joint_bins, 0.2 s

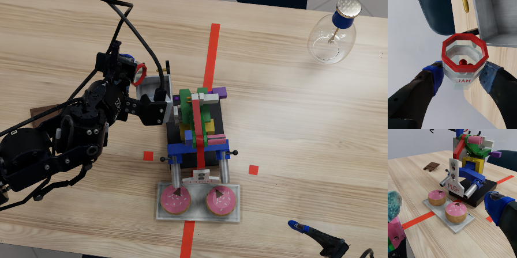R joints -21 60 -52 76 20 5 74, 128 -142 159, 59 81 3, 81 -59 -1, 90. L joints -46 -48 68 107 7 -24 51, 382 130 213, 79 -6 -61, -59 16 -79, 38. Camera 60 -25 895, 32 4 -95, 12 -99 0

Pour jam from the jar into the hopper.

128 128 128 128 128 128 128 254 127 129 132 128 135 125 128 68
